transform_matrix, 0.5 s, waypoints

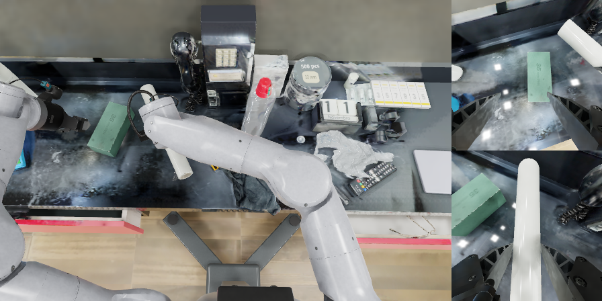R 490 228 83, 37 18 -91, 44 -90 0, 43. L 475 466 145, 33 -9 -94, -29 -96 -1, 82. Camera 114 43 899, 35 0 -94, 1 -100 0
right matrix: 0.817 0.444 0.368 0.490 0.407 -0.896 0.178 0.228 0.409 0.004 -0.912 0.083; gripper: 0.043
left matrix: 0.897 -0.289 0.334 0.475 -0.275 -0.957 -0.090 0.466 0.345 -0.011 -0.938 0.145; gripper: 0.082

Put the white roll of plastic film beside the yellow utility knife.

right matrix: 0.817 0.442 0.369 0.491 0.404 -0.897 0.179 0.230 0.410 0.003 -0.912 0.069; gripper: 0.029
left matrix: 0.897 -0.289 0.333 0.475 -0.275 -0.957 -0.090 0.466 0.345 -0.011 -0.938 0.145; gripper: 0.083
